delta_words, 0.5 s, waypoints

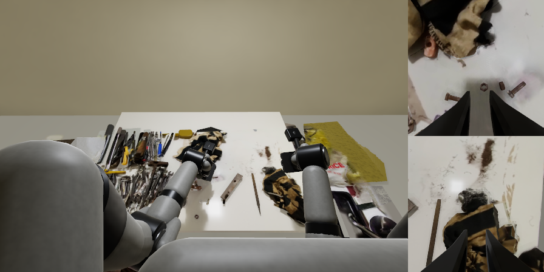R 296 597 444, -7 84 53, 99 0 13, 18. L 3 711 482, 19 89 41, 91 0 -41, 20. Base. Camera 738, 0 71 70, 100 0 0

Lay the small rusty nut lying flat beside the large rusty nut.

R right 0 open 1 L right 4 up 1 away 2 tipaway 0 close 1
